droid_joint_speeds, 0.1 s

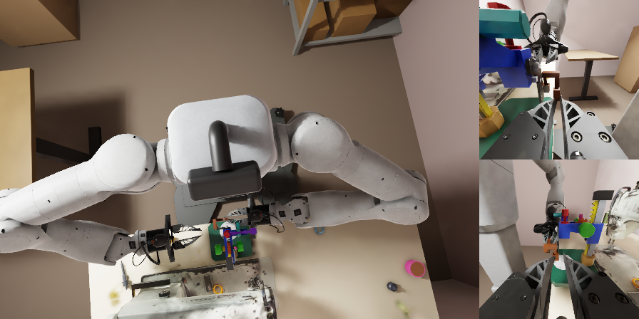R joints 3 -15 -67 -105 44 -52 30, 192 -130 101, -1 97 -23, 100 2 3, 20. L joints 28 -37 42 -112 -32 -28 0, 162 -38 59, -2 -96 -28, -100 3 -4, 9. Camera 113 18 1047, -16 2 -99, 14 99 0

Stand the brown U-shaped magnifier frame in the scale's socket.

[0.00, 0.00, 0.00, 0.00, 0.00, 0.00, 0.00, 0.75, 0.02, -0.02, 0.00, 0.06, 0.00, -0.05, 0.00, 1.00]
